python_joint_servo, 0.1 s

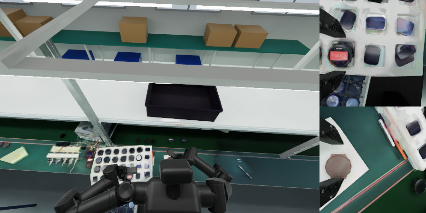R joints -23 -35 48 -127 -52 82 -12, 313 -29 26, 20 37 -91, 87 -50 -2, 71. L joints 82 66 37 -147 -9 38 -47, 155 321 53, 4 -20 -98, -99 -14 -1, 73. Camera -75 75 1310, 63 1 -78, 5 -100 2
right.servo_j([-0.398, -0.612, 0.832, -2.208, -0.907, 1.435, -0.208])
right.gripper.move(0.071)
left.servo_j([1.435, 1.144, 0.640, -2.565, -0.161, 0.671, -0.825])
left.gripper.move(0.073)

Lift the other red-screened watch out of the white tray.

right.servo_j([-0.415, -0.617, 0.729, -2.226, -1.055, 1.479, -0.221])
right.gripper.move(0.077)
left.servo_j([1.428, 1.161, 0.627, -2.558, -0.157, 0.675, -0.821])
left.gripper.move(0.042)
